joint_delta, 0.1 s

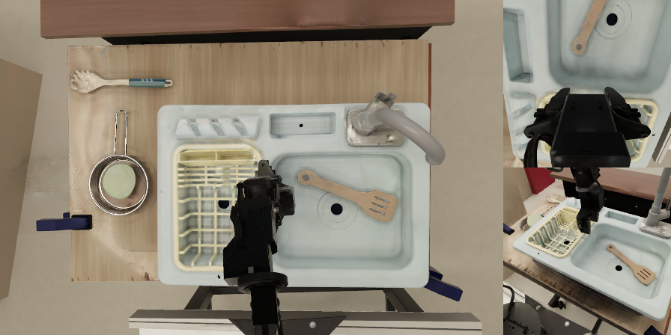R joints 5 3 26 -3 59 92, 289 11 118, 2 -6 -100, -100 -6 -2, 45. Camera 347 -15 788, -3 7 -100, -5 -100 -7

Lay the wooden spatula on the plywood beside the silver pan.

R422506511516482494498
